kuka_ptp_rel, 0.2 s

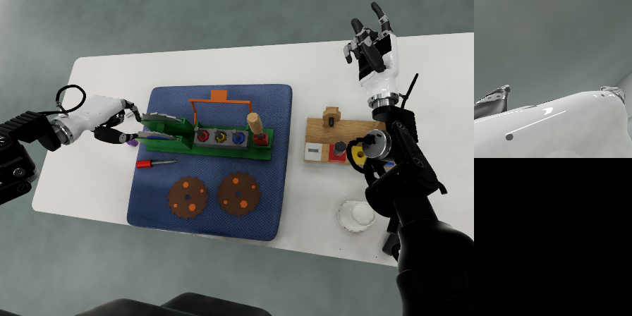R joints 49 -9 29 29 13 12 26, 637 -220 274, 59 40 70, 80 -35 -48, 96, tips -34 81 226, -22 195 195, -40 120 159, -60 125 150, -80 130 142. L joints -112 57 51 -107 54 7 16, 411 251 188, 1 -50 -86, 100 0 1, 31, tips 36 122 223, 31 169 208, 41 123 159, 61 128 151, 82 135 145. Camera 228 -136 745, 22 23 -95, 14 -97 -20

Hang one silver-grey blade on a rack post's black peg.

L: PTP_REL {A1 0.12, A2 0.01, A3 0.04, A4 -0.14, A5 0.02, A6 0.21, A7 0.12}
L: GRIP(29.0)
